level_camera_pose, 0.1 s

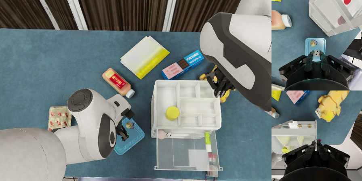R 268 611 236, -1 94 -35, 100 0 -2, 5. L -61 781 142, 25 97 -6, 63 -21 -75, 23. Camera 852, -1 93 37, 100 1 0
R567653309499594465600500498005 L485695286525597494563479425023

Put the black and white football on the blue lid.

R567653309499594465600500498000 L483695287525596493563478425000
